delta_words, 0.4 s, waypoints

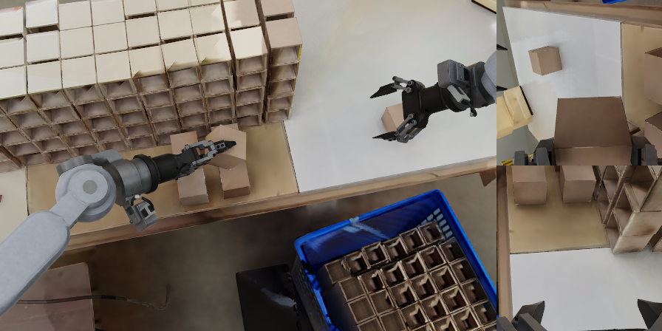R 256 973 487, -61 78 13, -1 -17 99, 85. L -48 964 412, 73 49 47, -54 84 -4, 60. Camera 1136, 0 93 37, 100 0 0

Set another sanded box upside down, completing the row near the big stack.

R right 44 down 13 away 19 tipaway 6 ccw 3 tipright 25 open 1 L left 108 down 19 away 8 tipnear 1 ccw 3 tipleft 20 close 16
